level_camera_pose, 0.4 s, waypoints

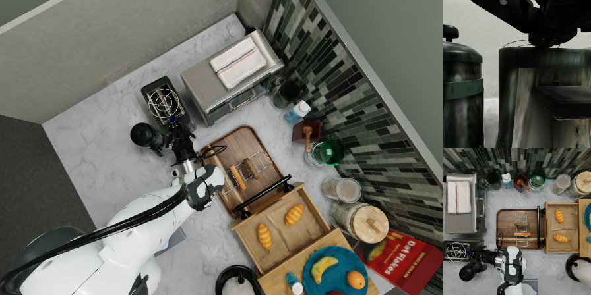R -194 839 203, -36 12 93, 93 -1 36, 3. Camera 1043, 1 100 10, 100 -1 0
R451710301464512593593499536003

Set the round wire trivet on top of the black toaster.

R452710301464512592593499536012
